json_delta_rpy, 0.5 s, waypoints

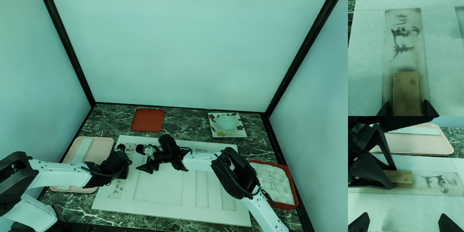R 314 155 55, 3 91 -42, 100 -1 5, 80. L 287 239 33, 64 -2 -77, -4 -100 0, 39. Camera -111 -31 817, 69 5 -72, 8 -100 1

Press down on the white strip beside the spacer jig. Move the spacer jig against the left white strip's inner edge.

{"right": {"position": {"x": -8.2, "y": 8.6, "z": -30.7}, "rotation": {"roll": -1.3, "pitch": 1.2, "yaw": 0.5}, "grip": 0.84}, "left": {"position": {"x": 0.5, "y": 0.8, "z": 0.4}, "rotation": {"roll": 0.2, "pitch": -0.2, "yaw": 0.2}}}
